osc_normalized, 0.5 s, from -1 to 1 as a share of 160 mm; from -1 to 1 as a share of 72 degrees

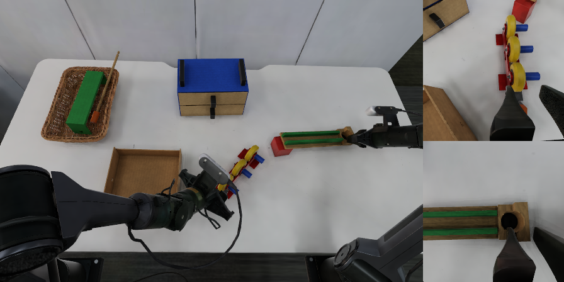R 383 -494 35, 42 26 -87, 15 -97 -21, 33. L 208 -32 84, 46 -47 -75, -69 -72 2, 42. Camera 0 10 733, 47 -4 -88, -2 -100 3

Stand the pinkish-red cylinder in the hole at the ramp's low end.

[-0.072, -0.051, 0.163, -0.003, 0.000, 0.000, 0.29, 0.100, -0.100, 0.110, -0.006, 0.183, -0.019, -0.13]
